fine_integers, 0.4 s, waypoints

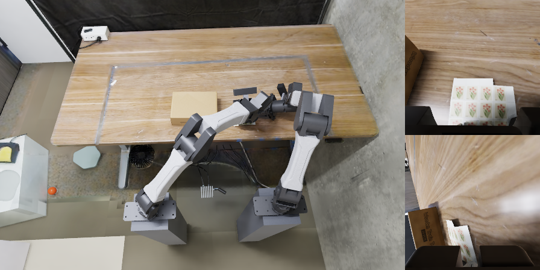R 407 -204 13, 33 77 -55, -25 -49 -84, 0. L 394 -145 15, 67 5 -74, 8 -100 0, 35. Camera -181 31 952, 47 0 -88, -4 -100 -2
40742,-20443,1319,-21031,4760,-2185,0,39386,-14539,1536,-29064,-1244,-11160,3474

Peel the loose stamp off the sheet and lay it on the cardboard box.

40553,-20808,150,-21564,4923,-2197,0,39413,-14357,1124,-29021,-1157,-11014,1689
